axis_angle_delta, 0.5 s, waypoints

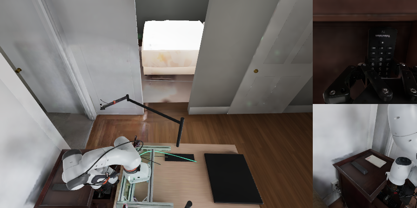R 256 104 145, -2 -1 -100, -2 100 -1, 49. Camera -218 537 1647, 2 -72 -69, -100 -3 0

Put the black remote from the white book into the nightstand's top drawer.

position: -0.6 -0.2 -1.0; rotation: 0.87 -0.18 0.45 1.0; gripper: 0.9
